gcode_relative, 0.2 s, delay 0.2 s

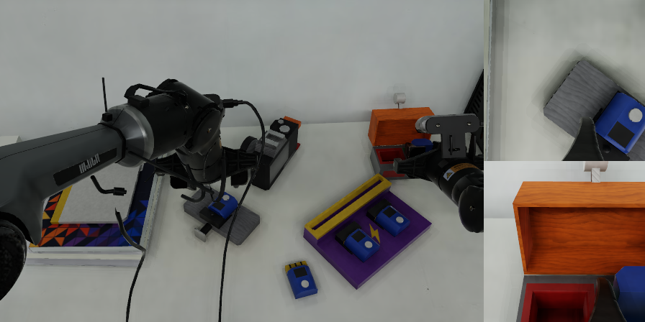R 508 -268 54, 91 2 -42, 2 -100 0, 41. L 417 94 89, 35 -4 -93, 0 -100 4, 60. Camera 6 29 581, 67 3 -74, 0 -100 -4

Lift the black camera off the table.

T1 G91 G1 X-8.0 Y-0.3 Z5.1 A0.0 B0.0 C0.0 S39.9
T2 G91 G1 X7.8 Y-11.1 Z4.4 A0.2 B-0.9 C-4.8 S67.0
